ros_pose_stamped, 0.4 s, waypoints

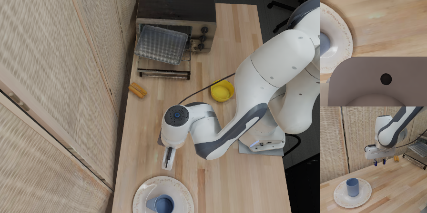R 384 155 184, 1 3 -100, -18 -98 -3, 50. Camera 412 447 1127, 3 -45 -89, -100 -7 0
pose: {position: {x: 0.3839, y: 0.1547, z: 0.1842}, orientation: {x: -0.996, y: 0.093, z: -0.001, w: 0.015}}
gripper: {position: 0.0500}

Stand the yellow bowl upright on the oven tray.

pose: {position: {x: 0.3467, y: -0.0143, z: 0.1613}, orientation: {x: -0.995, y: 0.088, z: -0.004, w: 0.050}}
gripper: {position: 0.0496}
